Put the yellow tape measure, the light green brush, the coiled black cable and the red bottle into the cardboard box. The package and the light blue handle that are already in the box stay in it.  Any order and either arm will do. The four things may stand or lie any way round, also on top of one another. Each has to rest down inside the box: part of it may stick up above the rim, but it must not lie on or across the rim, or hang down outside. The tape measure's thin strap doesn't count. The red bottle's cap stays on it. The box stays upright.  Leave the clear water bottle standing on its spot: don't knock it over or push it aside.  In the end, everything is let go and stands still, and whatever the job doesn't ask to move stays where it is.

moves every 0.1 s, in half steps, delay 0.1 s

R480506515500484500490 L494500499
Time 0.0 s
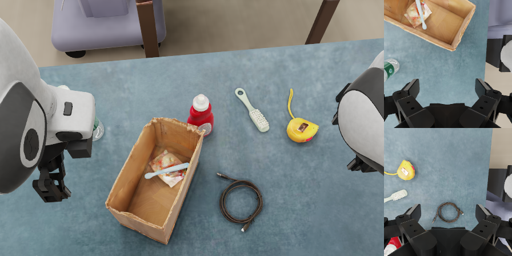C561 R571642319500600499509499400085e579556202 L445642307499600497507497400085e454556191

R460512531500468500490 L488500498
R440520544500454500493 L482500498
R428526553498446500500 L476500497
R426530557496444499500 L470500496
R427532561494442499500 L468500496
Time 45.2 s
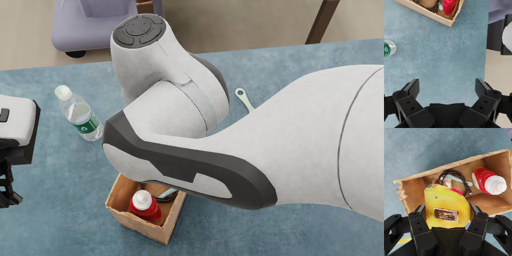C561 R484663329500600500439500421061e561551252 L425642304499600496507497400085e455556192

R503504496
R503506496
R501504496
hold
hold
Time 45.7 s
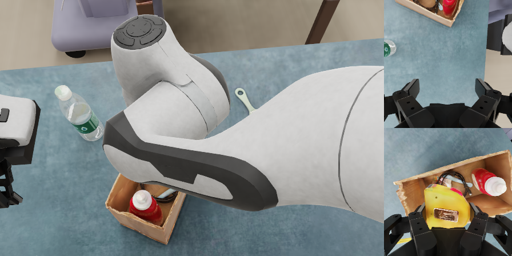C561 R484663328501600499439500421061e561551252 L425642304499600496507497400085e455556192

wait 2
R498530502
R496560503
R496576503
R493594505
R493604509
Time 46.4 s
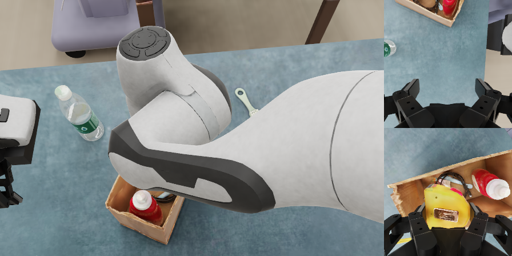C561 R484670327499600499438498421061e560552255 L425642304499600496507497400085e455556192

R492596511
R492600513
R492596513
R494592515
R494570515
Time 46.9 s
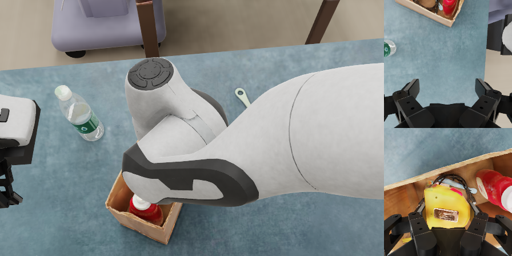C561 R484686327499600498438498421061e557555263 L425642304499600496507497400085e455556192

R494562513
R492554511
R492550511
R493548509
R495544509
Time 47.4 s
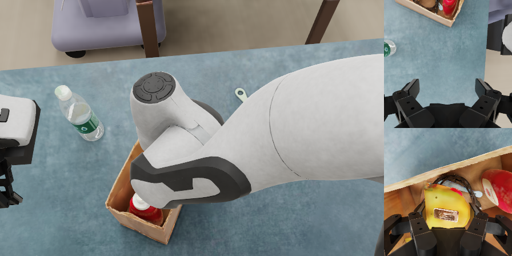C561 R484694327499600498438498422061e554558269 L425642304499600496507497400085e455556192

R495540509
R495538509
R495536509504498497490
R495536507504498497490
R495530507
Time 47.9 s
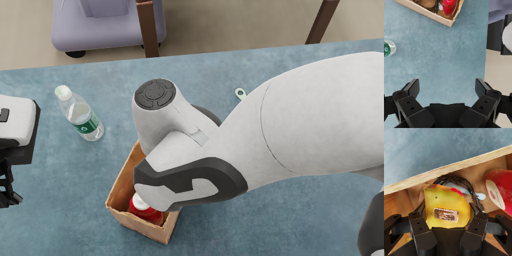C561 R485698327499600498438498422061e553560271 L425642304499600496507497400085e455556192

R493526509
R495520509
R494518511504496499517
R494516511504496499517
R494516511504496499517
